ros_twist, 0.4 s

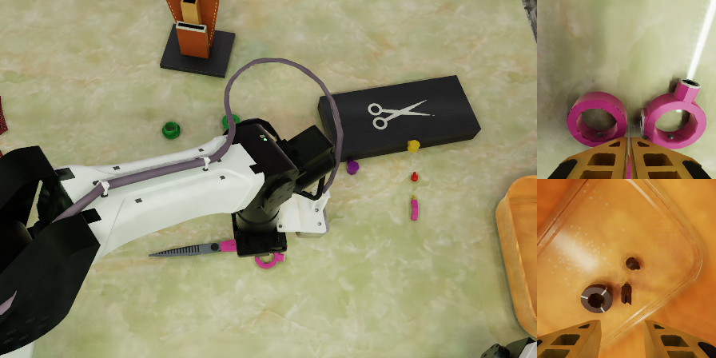R 211 -483 76, 0 0 -100, 69 -73 0, 27. L 224 -7 25, 0 -1 -100, -99 -12 0, 2. Camera 2 3 707, 42 -4 -91, -2 -100 4

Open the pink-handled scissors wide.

right_twist: {linear: {x: 0.001, y: -0.001, z: -0.001}, angular: {x: 0.00, y: -0.01, z: 0.00}}
right_gripper: {position: 0.028}
left_twist: {linear: {x: -0.001, y: 0.001, z: 0.000}, angular: {x: 0.00, y: 0.00, z: 0.00}}
left_gripper: {position: 0.002}
